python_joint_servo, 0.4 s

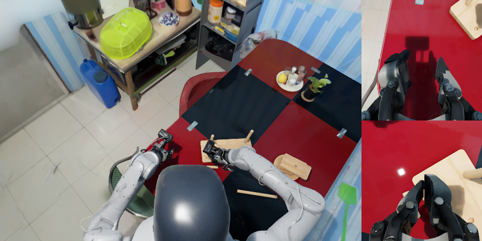R joints -15 -36 -3 -90 -26 -22 22, 474 -140 88, 31 62 -72, 90 -43 1, 0. L joints 67 -71 -63 -113 65 2 -67, 472 74 175, 62 -39 -68, -54 -84 -1, 36. Camera 21 13 1300, 48 0 -88, 2 -100 1
right.servo_j([-0.269, -0.623, -0.056, -1.563, -0.461, -0.387, 0.388])
right.gripper.move(0.000)
left.servo_j([1.173, -1.248, -1.104, -1.973, 1.136, 0.029, -1.162])
left.gripper.move(0.036)

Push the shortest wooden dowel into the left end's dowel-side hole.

right.servo_j([-0.208, -0.676, -0.067, -1.540, -0.427, -0.441, 0.574])
right.gripper.move(0.017)
